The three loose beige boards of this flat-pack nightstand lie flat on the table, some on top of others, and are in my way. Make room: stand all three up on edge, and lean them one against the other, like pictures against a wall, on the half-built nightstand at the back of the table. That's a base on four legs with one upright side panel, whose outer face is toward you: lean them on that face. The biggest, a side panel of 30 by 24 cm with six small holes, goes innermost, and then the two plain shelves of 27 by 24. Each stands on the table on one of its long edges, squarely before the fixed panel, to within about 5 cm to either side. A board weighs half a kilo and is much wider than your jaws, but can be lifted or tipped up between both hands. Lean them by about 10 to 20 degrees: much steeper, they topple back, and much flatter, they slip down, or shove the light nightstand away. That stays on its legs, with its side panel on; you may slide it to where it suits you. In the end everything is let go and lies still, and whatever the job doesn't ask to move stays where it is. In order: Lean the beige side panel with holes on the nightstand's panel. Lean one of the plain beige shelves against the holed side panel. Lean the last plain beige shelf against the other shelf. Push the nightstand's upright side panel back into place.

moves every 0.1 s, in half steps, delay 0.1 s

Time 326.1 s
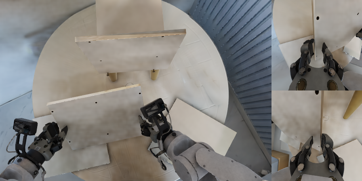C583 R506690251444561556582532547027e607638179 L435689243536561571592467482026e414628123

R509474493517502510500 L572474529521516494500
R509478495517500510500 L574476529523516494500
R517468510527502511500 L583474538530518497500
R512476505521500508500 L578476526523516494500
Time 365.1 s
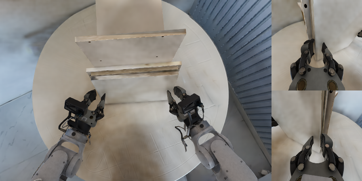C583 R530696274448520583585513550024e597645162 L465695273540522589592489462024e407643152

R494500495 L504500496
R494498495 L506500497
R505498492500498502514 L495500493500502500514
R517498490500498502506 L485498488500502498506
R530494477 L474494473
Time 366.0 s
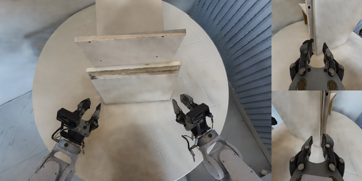C583 R537692263447519582584514552030e604639155 L460691261542521588591488460030e402637144

R524496462 L482494462
R514496483 L487496485
R509498495 L492500495
R506498503 L494500501
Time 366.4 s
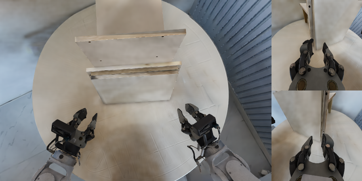C583 R539692258446520582584514552030e607634151 L458691256542522588591488460030e399633140

R506498503 L494500501
R506498503 L494500501
R506498503 L494500503
L496500502
hold
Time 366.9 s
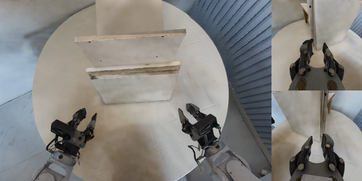C583 R540692258447520582585514551030e608633151 L457691256541522588591488460030e399632139

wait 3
R494458503502500500500 L506458505
R489416505 L509416507502500500500
R475396514506500501500 L523396516508500501500
R464400519508498499500 L532404523508500501500
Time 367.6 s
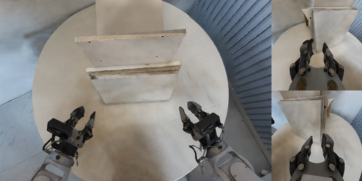C583 R538679260448519583585513551030e610631152 L459678258540521589592490461030e397631139

R451408531510498501500 L543414536508502499500
R448412543512498501500 L548420547510502499500
R440422554512500503500 L551430559510500499500e537546536
R437430564510500503500 L552438567510500499500e546554549
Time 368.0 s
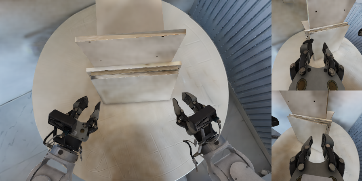C583 R528663267447514584585509552030e608635156 L467663267540516590591493460030e400635144

R445446567508500503500 L542454568508500499500
R457456566506500503500 L532468567
R472476558 L520482558
R481482552 L513486550
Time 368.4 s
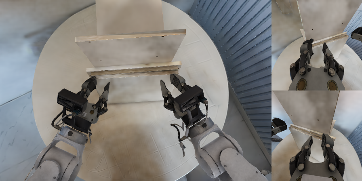C583 R520655279447511584585509552030e601643165 L473656280540513591592494460030e406643153

R488492541 L508494539
R491494533 L505496533
R494498523 L502498522
R494498520 L502498518
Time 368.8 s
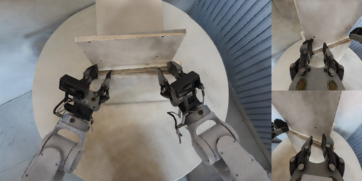C583 R518654285447511584585508552030e598645170 L474655286540513591592494460030e408645159

R496500516 L500500516
R497500514 L501500514
R497502514 L499500514
R497502514 L499500514
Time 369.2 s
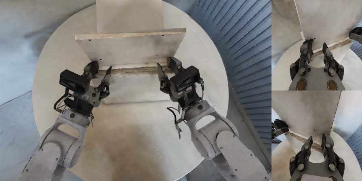C583 R518654289447511584585508552030e597646173 L474655289541513591591494460030e409646162

R497502514 L499500514
R497500514 L499500514
R497500510 L499498510
R496500504 L500498504
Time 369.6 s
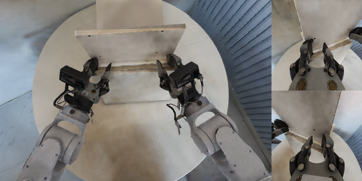C583 R518654291447511584585508552030e596647174 L474655291541513591591494460030e410647163

hold
hold
hold
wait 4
R503500486500500500511 L499500486500500500511
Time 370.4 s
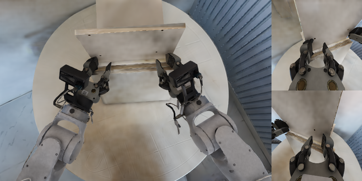C583 R517654291447511584585509552030e596646174 L474655291540513591591494460030e409646162

R507500471500500500511 L499500470500500500511
R532500443500500500507 L480502440500500500507
R556502425 L460504418
R578506425 L436508415
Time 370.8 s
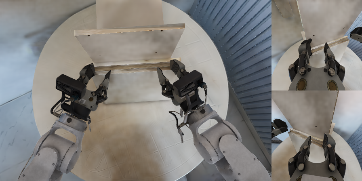C583 R523653282447510584585509552040e602642167 L470654281540512591591494460040e405642155

R589508434 L423508424
R571508457 L437506448
R549508473 L455506467
R523502486 L479504484
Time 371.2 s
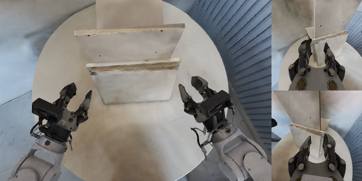C583 R537654273447510584585509552040e612632157 L458655270540512591591494460040e397633143

R509502495 L495504493e503496490
L502502496
hold
hold
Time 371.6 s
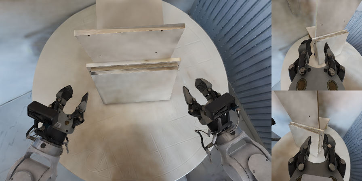C583 R538654272447511584585509552040e613629156 L457655270540512591592494460040e396632141

hold
hold
hold
hold
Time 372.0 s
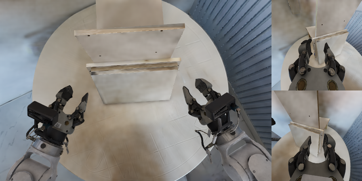C583 R538654272447511584585509552040e613629156 L457655270540513591592494460040e396632141

hold
hold
hold
hold
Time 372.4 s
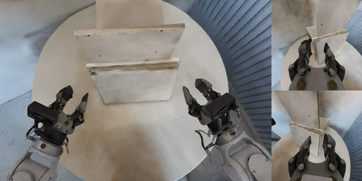C583 R538654272447511584585509552040e613629156 L457655270540513591592494460040e396632141

hold
hold
hold
hold
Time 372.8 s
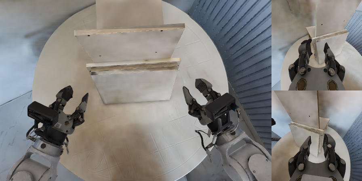C583 R538654272447511584585509552040e613629156 L457655269540513591591494460040e396632141

done
